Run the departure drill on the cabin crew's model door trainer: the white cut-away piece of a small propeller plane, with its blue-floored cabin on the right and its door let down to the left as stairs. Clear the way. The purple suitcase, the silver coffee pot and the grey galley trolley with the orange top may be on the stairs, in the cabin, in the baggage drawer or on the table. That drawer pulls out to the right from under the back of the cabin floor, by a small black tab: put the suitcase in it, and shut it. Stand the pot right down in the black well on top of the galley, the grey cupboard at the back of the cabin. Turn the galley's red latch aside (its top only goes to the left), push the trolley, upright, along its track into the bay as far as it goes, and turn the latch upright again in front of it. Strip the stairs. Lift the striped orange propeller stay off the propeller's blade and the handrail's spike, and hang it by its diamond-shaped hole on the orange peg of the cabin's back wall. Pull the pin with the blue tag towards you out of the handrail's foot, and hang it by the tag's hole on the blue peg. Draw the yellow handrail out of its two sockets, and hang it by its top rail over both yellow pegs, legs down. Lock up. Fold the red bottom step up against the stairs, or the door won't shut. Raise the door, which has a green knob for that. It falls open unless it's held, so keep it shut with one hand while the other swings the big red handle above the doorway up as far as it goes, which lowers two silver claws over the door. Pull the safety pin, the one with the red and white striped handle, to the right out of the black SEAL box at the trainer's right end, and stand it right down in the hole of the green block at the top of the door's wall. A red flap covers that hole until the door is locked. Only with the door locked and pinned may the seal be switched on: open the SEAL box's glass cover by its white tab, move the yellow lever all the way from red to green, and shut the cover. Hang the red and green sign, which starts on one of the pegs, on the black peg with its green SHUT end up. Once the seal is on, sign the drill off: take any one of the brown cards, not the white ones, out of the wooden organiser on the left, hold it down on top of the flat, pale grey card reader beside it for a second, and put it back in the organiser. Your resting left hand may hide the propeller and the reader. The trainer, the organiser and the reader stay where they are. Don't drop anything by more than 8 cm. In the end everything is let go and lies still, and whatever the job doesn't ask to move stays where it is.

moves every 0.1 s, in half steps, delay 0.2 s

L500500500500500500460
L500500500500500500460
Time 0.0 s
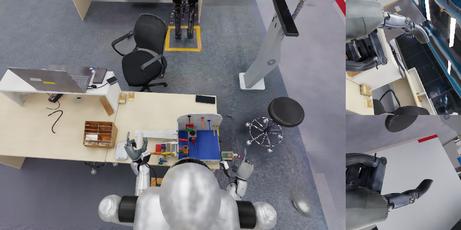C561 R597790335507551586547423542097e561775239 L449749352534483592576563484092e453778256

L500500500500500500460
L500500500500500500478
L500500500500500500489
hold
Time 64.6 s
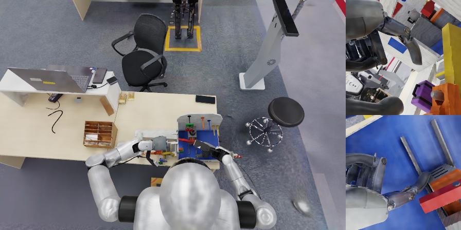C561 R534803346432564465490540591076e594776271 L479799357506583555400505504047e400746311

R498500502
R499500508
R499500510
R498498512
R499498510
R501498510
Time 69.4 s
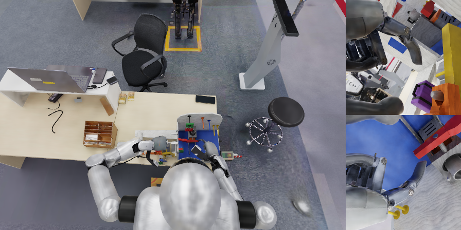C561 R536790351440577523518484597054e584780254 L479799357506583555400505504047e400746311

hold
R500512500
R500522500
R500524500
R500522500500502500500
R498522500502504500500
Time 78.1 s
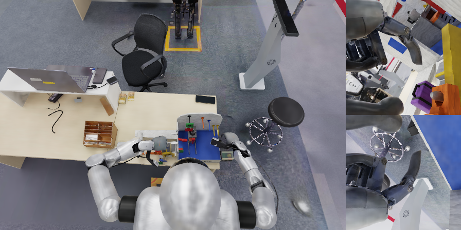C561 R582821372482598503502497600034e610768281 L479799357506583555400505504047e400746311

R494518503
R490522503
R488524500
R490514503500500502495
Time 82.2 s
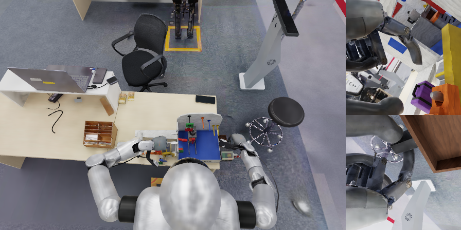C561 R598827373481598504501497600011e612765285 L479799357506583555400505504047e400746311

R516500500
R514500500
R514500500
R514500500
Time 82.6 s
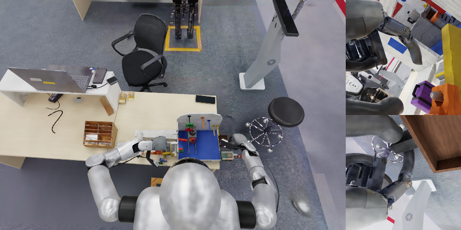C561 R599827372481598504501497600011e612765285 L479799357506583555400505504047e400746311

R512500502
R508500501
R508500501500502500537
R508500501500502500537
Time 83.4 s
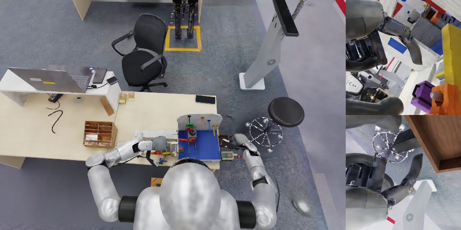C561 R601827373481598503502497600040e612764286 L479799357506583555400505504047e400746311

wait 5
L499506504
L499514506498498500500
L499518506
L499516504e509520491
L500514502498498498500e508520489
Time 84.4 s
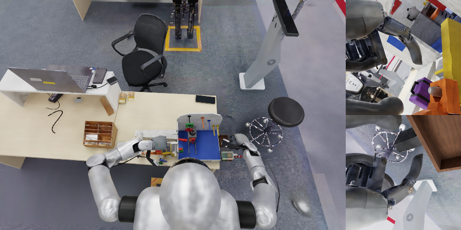C561 R601827373481598503502497600040e613764286 L478801358506583555400505503047e401748311

L502512500
L502510502
L501508504
L499510504
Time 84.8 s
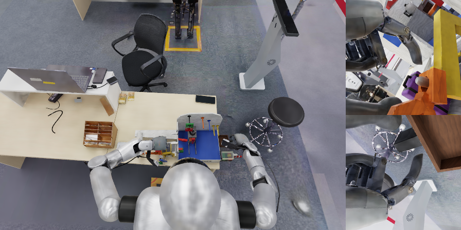C561 R601827373481598503502497600040e613764286 L479804358506584554400506503047e402749310

L499510504
L499508504
L500508502498498498500
L500510502
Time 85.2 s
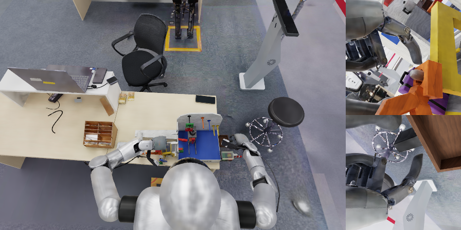C561 R601827373481598503502497600040e613764286 L478805360506584554400506502048e403750310

L502508502
L502506502
L500508502
L500508502
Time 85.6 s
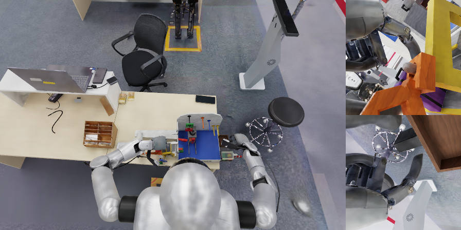C561 R601827373481598503502497600040e613764286 L478807360507584553400507502048e404751310

L504506501500500500488
L506504501500500500488
L504504501500500500475
L502502498500500500482
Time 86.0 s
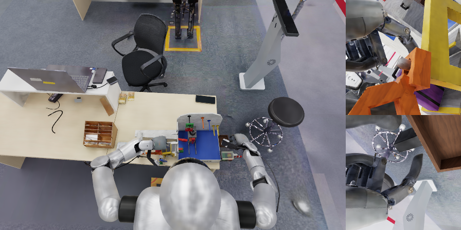C561 R601827373481598503502497600040e613764286 L479808360507584553400507501038e405751310

L502502498500500500474
L502502498500500500474
L500502498500500500474
hold
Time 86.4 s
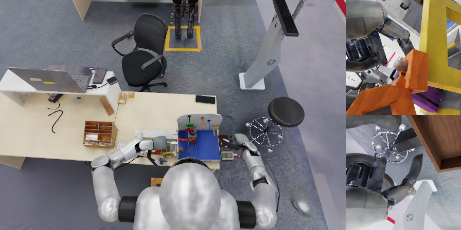C561 R601827373481598503502497600040e613764286 L479808360507584554400507501029e405751310

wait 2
L498482500
L498462500
L495448503
L495444505
L497466504
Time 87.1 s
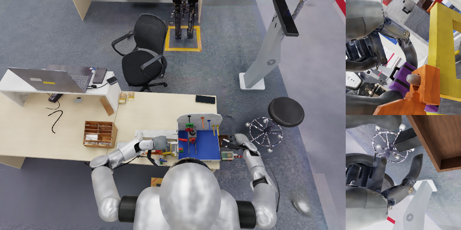C561 R601827373481598503502497600040e613764286 L479803359507585553400507501029e403750311

L499486504
L499496504
L498498502
L500498502
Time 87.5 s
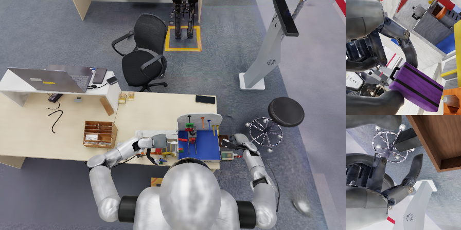C561 R601827373481598503502497600040e613764286 L479797360506584553400507501029e400746311

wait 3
L499452494502498502490
L500408488504498503490
L500384488508498501490
L498388486508498503490
L498386486508498503490
L498386486508498503490
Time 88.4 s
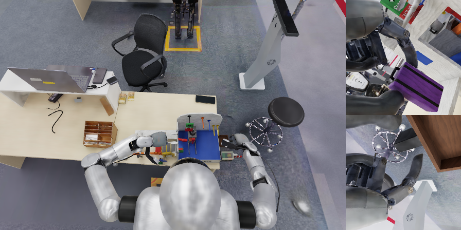C561 R601827373481598503502497600040e613764286 L479778357504583556400505499029e396740312

L500384488508498503490
L500384488508498503490
L500384486510498503490e493428521
L500386486510498503490e495420522
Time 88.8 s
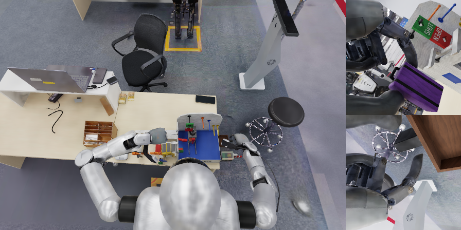C561 R601827373481598503502497600040e613764286 L479755354500581558400502497029e394730315

L499430496508500503490
L500476500
hold
hold
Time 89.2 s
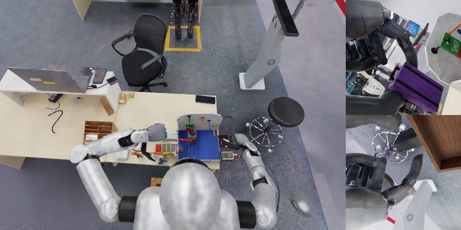C561 R601827373481598503502497600040e613764286 L479741352499579562400501497029e394721318

hold
L513508506499500496490e508508503
L550526517498502486490e530530514
L598552524498502471490e559560522
L635578519495502463490e586586522
L655592504492502456490e603600512
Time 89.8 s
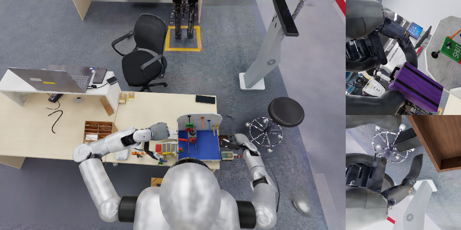C561 R601827373481598503502497600040e613764286 L492747356511578562401516497029e402730320

L660594484488500456490e609602497
L644586468487498460490e605594482
L614566462488498468490e586574476
L571542468491498481490e555546481
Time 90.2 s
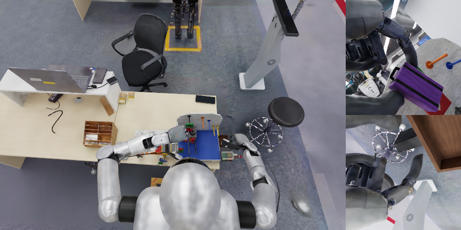C561 R601827373481598503502497600040e613764286 L521763354533574558410544494029e419745320

L531518484495500491490e523518491
L508504497
hold
hold
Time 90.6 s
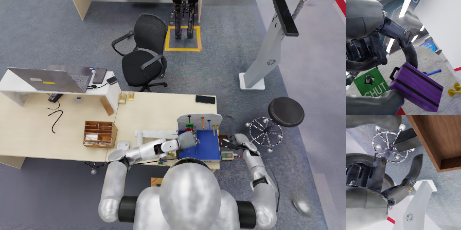C561 R601827373481598503502497600040e613764285 L527767352537574556413550493029e426751318

hold
R505470495
R512442490
R515430468495506509500
R511434447489512519500
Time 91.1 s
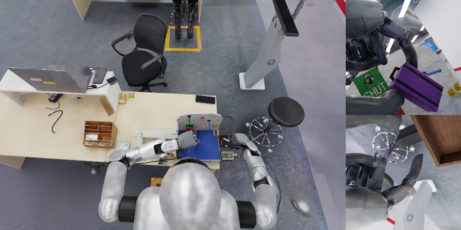C561 R602821372480598504502497600040e616764281 L528767352538574556413550493029e426751318

R505440432486512524500
R500446427484514528500
R498448427484516530496
R494448426484514530500
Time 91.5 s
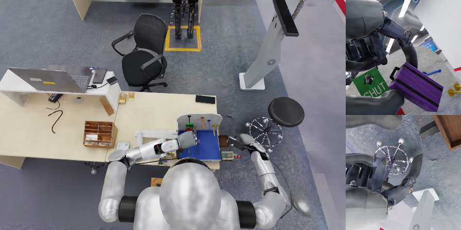C561 R602805360459591498514508599040e625762267 L528767352538574556413550493029e426751318

R497476451490506515500
R499500480
R499504496
hold
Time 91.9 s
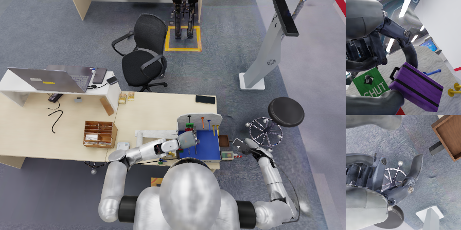C561 R602800353451587495517515597040e628762260 L528767352538574556413550493029e426751318

hold
R467490505503498508500e494504503
R388460519514492530500e479516517
R300414527524484556500e461528533
R251374516524478572500e445532547
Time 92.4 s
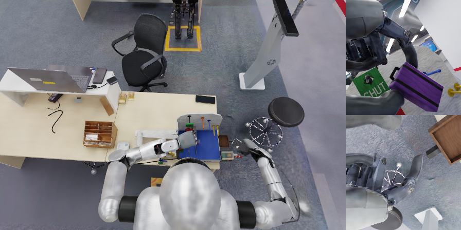C561 R593797354443582497514513598040e626763262 L528767352538574556413550493029e426751318

R258354494518478575500e442530552
R303362478511480566500e447522547
R378406479504486543500e463514533
R450456493501494518500e484506516
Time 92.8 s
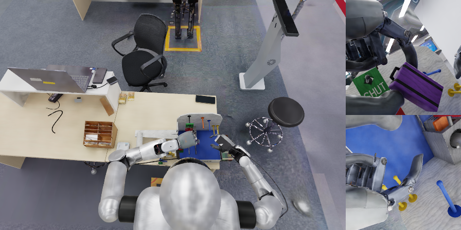C561 R547772353411545494495504600040e618768268 L528767352538574556413550493029e426751318

R490488501
R500496502
hold
hold
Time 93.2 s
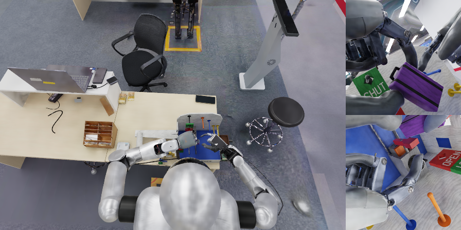C561 R541767351408538491492503600040e614769271 L528767352538574556413550493029e426751318

R492504499
R486510498502502502500
R484514498
R486516496
R486514496500500502500
R488512496
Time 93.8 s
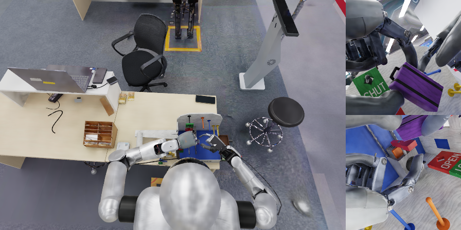C561 R538769351408538493493502600040e613770271 L528767352538574556413550493029e426751318

R490510497
R490508497
R490508499498500502500
R490506499
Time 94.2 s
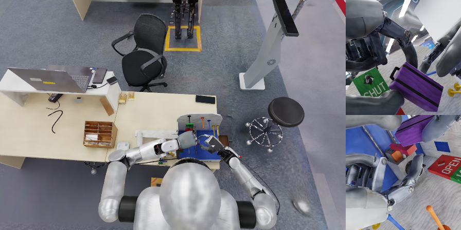C561 R536770351407537493493502600040e611771271 L528767352538574556413550493029e426751318

R490506499
R490506499
R490506499
R490506499
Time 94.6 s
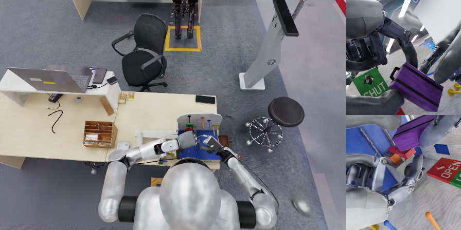C561 R534771351407536492493502600040e610772271 L528767352538574556413550493029e426751318

R490506497
R490506497
R490506499
R492506499
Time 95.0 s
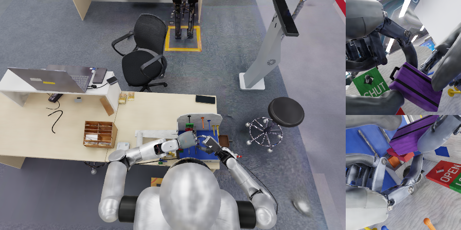C561 R533772350407536492493502600040e609772271 L528767352538574556413550493029e426751318

R496502501500500502482
R496500501500502502482
R495500503500502500473
R496502501500500500481
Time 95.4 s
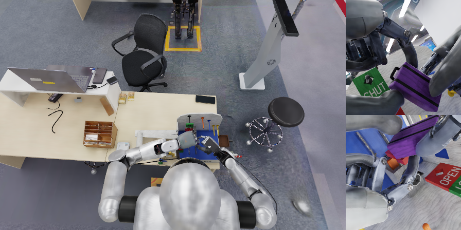C561 R532773351407536493493502600021e608772271 L528767351538574556413550493029e426751318

R496502499500498500485
R496500499500498500485
R498500500500500500485
hold
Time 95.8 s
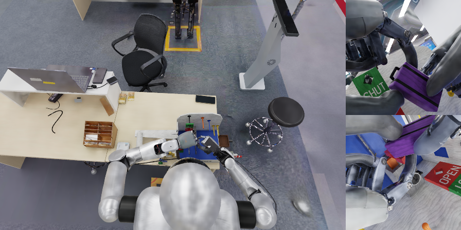C561 R532773351407536493493502600018e607773271 L528767352538574556413550493029e426751318

hold
L500500498500500500521
L500500498500500500521
L500500500500500500518
L500500500500500500505
hold
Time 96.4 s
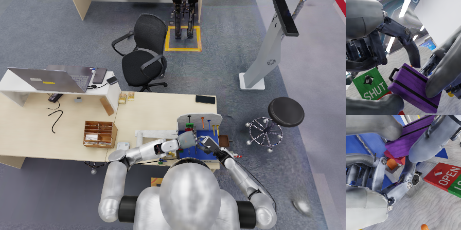C561 R531773351407536493493502600018e607773271 L528767351538574556413550493042e426751318

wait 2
L482478497
L467454493
L454438481497490492496
L450436467492484483500e452524469
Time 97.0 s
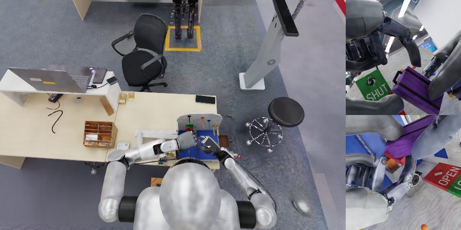C561 R531773351407536493493502600018e607773271 L524761350538574556414551492042e422752317

L446442452487482476494e452538453
L445446446484478473494
L445448444483478475490
L448448442486478474493
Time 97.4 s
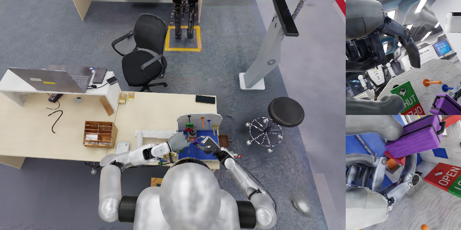C561 R531773351407536493493502600018e607773271 L514750342541572556424561477038e415755312

L469470465492486485500
L490494488497496495500
hold
hold
